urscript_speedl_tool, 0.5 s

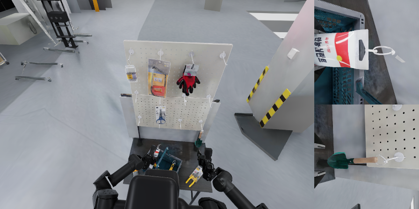R 342 1069 541, 10 50 86, 99 0 -12, 36. L -21 1286 612, 30 75 58, 89 0 -46, 45. Camera 1406, 0 71 70, 100 0 0

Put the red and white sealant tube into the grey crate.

speedl(in_tool([0.000, 0.000, 0.000, 0.00, 0.00, 0.00]), a=5) # right
rq_move(168) # right
speedl(in_tool([-0.025, 0.005, 0.026, -0.01, -0.07, 0.01]), a=5) # left
rq_move(255) # left
